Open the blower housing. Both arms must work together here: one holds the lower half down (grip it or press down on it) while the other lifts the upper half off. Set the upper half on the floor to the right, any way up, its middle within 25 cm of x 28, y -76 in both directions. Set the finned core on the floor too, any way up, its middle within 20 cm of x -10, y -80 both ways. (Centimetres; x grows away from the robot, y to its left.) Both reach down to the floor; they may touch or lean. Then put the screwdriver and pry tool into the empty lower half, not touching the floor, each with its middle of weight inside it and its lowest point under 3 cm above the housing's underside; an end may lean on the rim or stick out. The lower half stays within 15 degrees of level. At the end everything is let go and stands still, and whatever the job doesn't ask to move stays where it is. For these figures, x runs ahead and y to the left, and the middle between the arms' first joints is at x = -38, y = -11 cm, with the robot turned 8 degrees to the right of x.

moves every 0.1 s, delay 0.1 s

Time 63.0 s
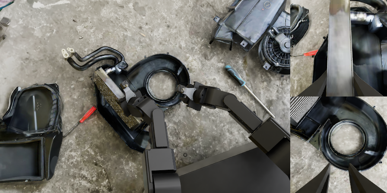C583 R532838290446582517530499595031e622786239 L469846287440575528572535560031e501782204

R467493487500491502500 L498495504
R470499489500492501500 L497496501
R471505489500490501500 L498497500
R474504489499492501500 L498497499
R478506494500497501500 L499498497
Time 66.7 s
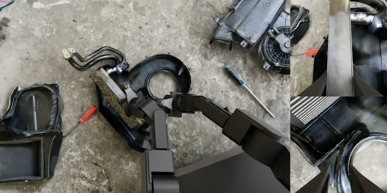C583 R513859281441581505509500600031e596775249 L470845286440574529572535560031e499782203

R507508500500500498469
R506505500500500498469
R504503500501499499483
R503503499500499499495
R504503499500499499495
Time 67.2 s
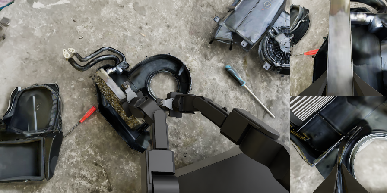C583 R513861281442582505509501600006e594773250 L470845286440574529572535560031e499782203

R504503499500500499495
R503503499
R503502499
R504503498
R504504497
R505506496
R506507495 L499499500
R507508494 L499498500
R507509494 L500497500
R507509494 L500495501
R507508495 L500494501
R506508495 L500493501
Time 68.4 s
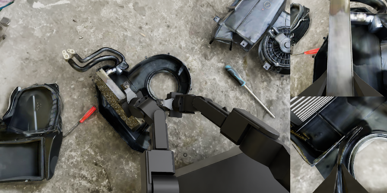C583 R513861281442582505508500600006e594773250 L470845286440575528571535561031e499782203

R506508495 L500492501
R507508495 L501491501
R507509495 L501491501
R507509495e500500501 L501492501e493500496
R507509495 L500491501e493500496
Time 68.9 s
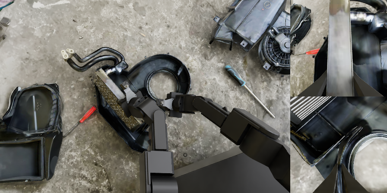C583 R513861281442581505507499600006e594773250 L469843285440575527571535561031e498782203

R500500500500500500495 L500500500500500500490
L500500500
hold
hold
hold
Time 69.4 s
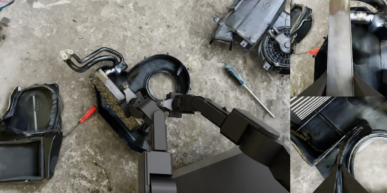C583 R513861280442581504506499600006e594773250 L469843285440575526571535561031e497782202

R501502499
R502503499
R503503498
R505505498
R505506496 L499498501
R506507496 L499497501
R505506496 L499497501
R506506497 L500496501
R505506497 L499495501
R505506497 L499494501
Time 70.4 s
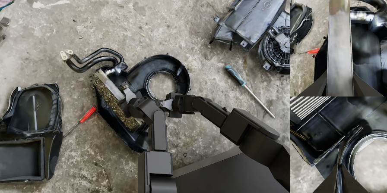C583 R513861280441581504506499600006e594774250 L469843285440575526571536561031e497782202

R505505497 L500495501
R505505497 L500495502
R506506497 L500496502
R506505498 L500496502
R506505498 L500496502
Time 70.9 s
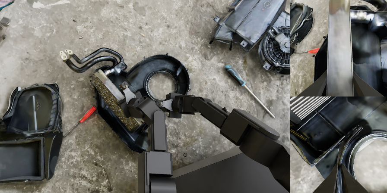C583 R512860280441580505506499600006e594774249 L469842284440576525571536561031e497782202

R506505498 L500496502
R506506498 L501497502
R507506498 L501498502
R507507498 L501499501
R507507497
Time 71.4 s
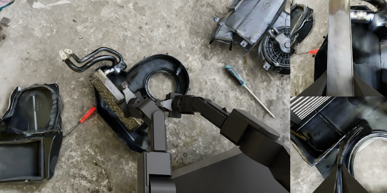C583 R512860280440580505506498600006e594774249 L469842285440575526571535561031e496782202

R508508496
R510509495
R511511494
R512512494
R512512494 L500498501
R512513493 L500498501
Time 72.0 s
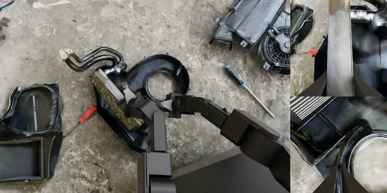C583 R512860280440580506507498600006e594774249 L469842285440575526571535561031e496782202

R512513493 L500497501
R512513493 L500497501
R513513493 L500496501
R513513493 L500496501
R513513493 L500496501
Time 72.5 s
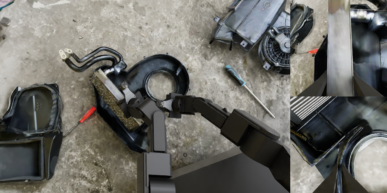C583 R512860280439579506507498600006e594774249 L469841284440576526571535561031e496782201

R513513494499500497495 L500497501
R513513493499500497495 L500497501
R513513493498500497495 L499498501
R513513493498500497495 L500498501
R513513494498500497495 L500498501
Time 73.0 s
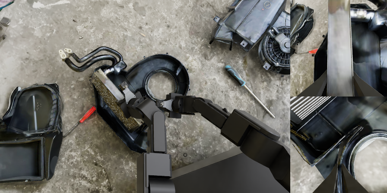C583 R512860280439579506507498600006e594774249 L469841284440576526571535561031e496782201

R514513494498500497495
R514514494498501496495
R514514494498501496495
R514514493498500497495 L499499501
R514515493498500496495 L499498501
R514515493498500496495 L499497500
R514515493498500496495 L499497500
R515515493498500496495 L499497500
R515515493498500496495 L499497500
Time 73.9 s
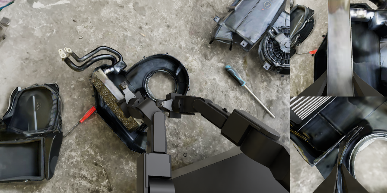C583 R511860280438578506507498600006e594774249 L469840284440576526571535561031e496782201

R515515493498500495495 L499497501
R515515493498501495495 L499498501
R515515493498501495495 L499498501
R515515493498500496495 L499498501
R515515493498500496495 L499498501
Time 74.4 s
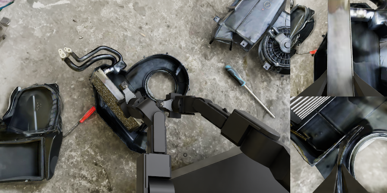C583 R511860280438578506507498600006e594774249 L469839284440576526571535561031e495782201

R515516493498501496495
R515516493498501496495
R515516493498500496495
R516516492498500496495 L499498500
R516517492498500495495 L499498500
R516517493498500495495 L499497500
R516517493498500495495 L499497500
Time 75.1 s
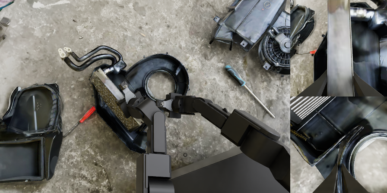C583 R511860280437578506507498600006e594774249 L469839284440576526571535561031e495782201

R516517493498500495495 L498497500
R517517492498500495495 L498497500
R517517492498500494495 L498497500
R517517493498500494495 L499498500
R517517493498500495495 L498498500
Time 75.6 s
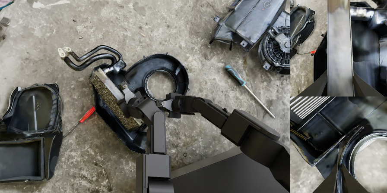C583 R511859280437577506507498600006e594774249 L469838284440576526571535561031e495782200

R517517492498500495495 L498498500
R517518492498500495495 L498498500
R517518492498500494495
R518518492498500494495
R517518492498500494495
R517518492498500494495
R519519491498500494495 L499502500
R519521491498500494495 L499504500
R521522490498500494495 L500506500
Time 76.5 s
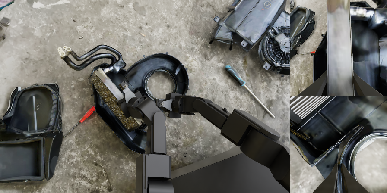C583 R511859281437577507507497600006e594774249 L469838285440575527571535561032e495782200

R523524489497500494495 L500509499
R524525488497500494495 L501512498
R524526487497499493495 L501514497
R525528486497499493495 L501515496498498499490
R526528485496499493495 L501516496497498498490
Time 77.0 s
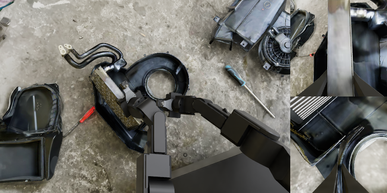C583 R511860281436576508508496600006e594774249 L469838286439574529571535561031e495782201

R526527486496499492495 L501513496497498498490
R526527486496499492495 L501512496497499498490
R525526486497500492495 L502510497497499499490
R526526487497500492495 L503510497497499498490
R526526486497499492495 L503510497497499498490
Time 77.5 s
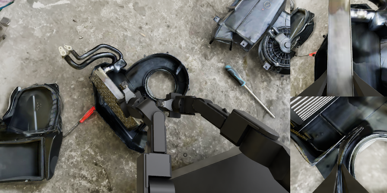C583 R511860281435576508508496600006e593774249 L468839286439574529571535561031e496782201

R526526486496500492495 L503510497497499499490
R526526486496500493495 L502509496
R525525486496500493495 L501507496
R525525487497500493495 L501505496
R525525487497500493495 L501505497
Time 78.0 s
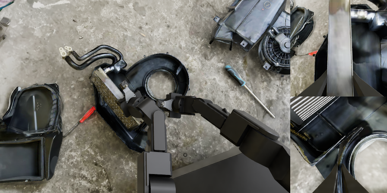C583 R511860281436576508508496600006e593774249 L468841286439574527571535561031e496782202

R524525487497500493495 L501504497
R524524487497500493495 L501504497
R524524487497500493495 L501503497
R524524487497500494495 L501503497
R524525487497500494495 L501503497
R524526487497500493495 L501502498
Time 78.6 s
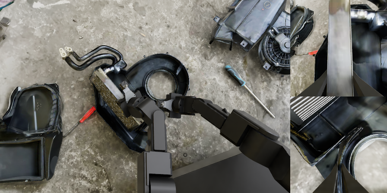C583 R511861281436577508508496600006e593774249 L468841285439575527571535561031e496782202

R525526487497500493495 L501501498
R525527486497500493495 L501501498
R525527487497500493495 L501501498
R525528486497500492495 L502500498
R525528486496500492495 L502500499
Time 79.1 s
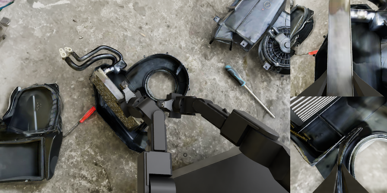C583 R511861281435575508508496600006e593774249 L468841285439575527571536561031e496782202

R525528486496500491495 L502500499
R526527486496499491495 L502500500
R526526486497499492495 L503500499
R527527486497500492495 L503501499
R526526486497500492495 L502501499
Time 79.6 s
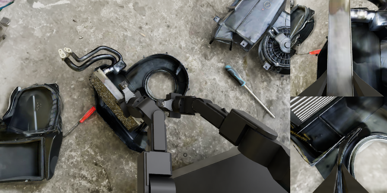C583 R511861281435576508508497600006e592773249 L468841285439575526570536562031e496782202

R526526485497500492495 L502502499
R526526485497500492495 L502502499
R526526485497500493495 L502501499
R526526485496499493495
R526526485496499493495
